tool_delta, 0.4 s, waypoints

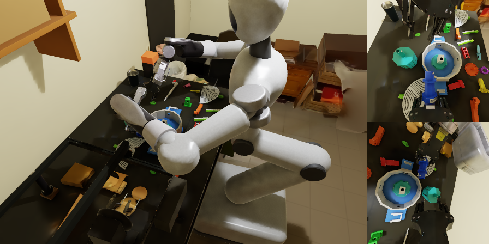R -188 760 974, -45 82 -35, -89 -46 7, 44. L -212 849 813, 9 92 39, 97 1 -25, 47. Camera 976, 0 69 72, 100 0 0

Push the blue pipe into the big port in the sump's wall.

R474539466519496513500 L466556487517459513456
